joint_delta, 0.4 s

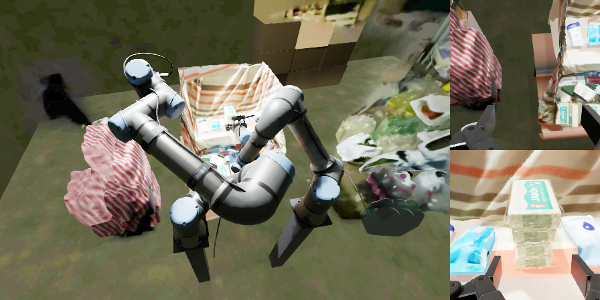R joints -42 -134 -118 39 49 22, 656 -35 89, 91 4 -41, 4 -100 -1, 73. L joints -45 -53 -110 -84 70 40, 376 367 447, 50 3 -86, 2 -100 -2, 88. Camera -386 208 1004, 66 -12 -74, -17 -99 0

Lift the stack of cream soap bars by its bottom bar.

R452413609497540468499
